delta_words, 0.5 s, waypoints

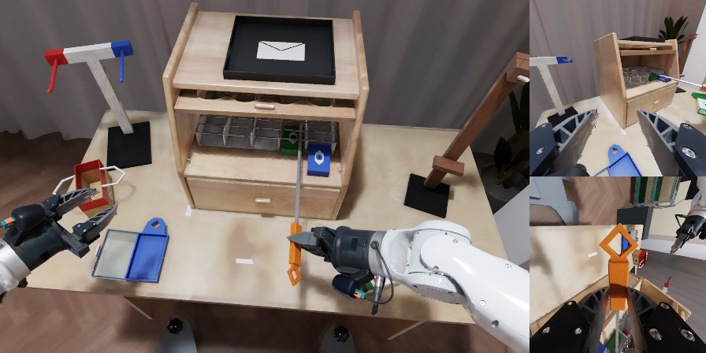R 58 616 267, -74 58 34, -60 -80 5, 24. L -319 568 325, 56 26 79, 82 0 -58, 60. Camera 821, 0 83 56, 100 0 0

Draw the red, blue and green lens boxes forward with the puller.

R left 2 down 2 near 26 tipleft 2 close 24 L right 1 away 1 close 1
